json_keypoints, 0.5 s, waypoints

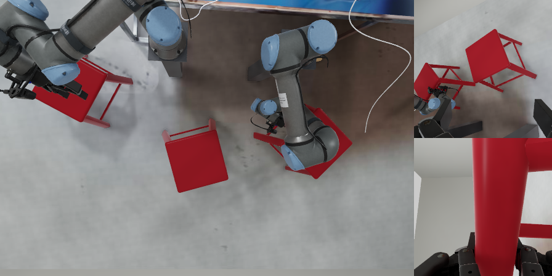R -379 -459 -333, -49 -87 1, 0 -1 -100, 38. L -258 543 275, -44 -50 -75, 3 82 -57, 87. Camera -291 192 1218, -9 -8 -99, 5 -100 7
{"right": {"points": [-320.3, -354.3, -334.5, -378.8, -458.7, -304.2, -378.8, -459.4, -362.2]}, "left": {"points": [-204.2, 602.4, 364.1, -256.2, 587.0, 244.3, -258.9, 498.5, 305.0]}}

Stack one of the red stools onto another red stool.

{"right": {"points": [-429.4, -385.6, -189.0, -501.9, -480.9, -175.5, -502.3, -481.3, -195.6]}, "left": {"points": [-204.2, 602.3, 364.2, -256.2, 587.0, 244.5, -258.9, 498.5, 305.1]}}
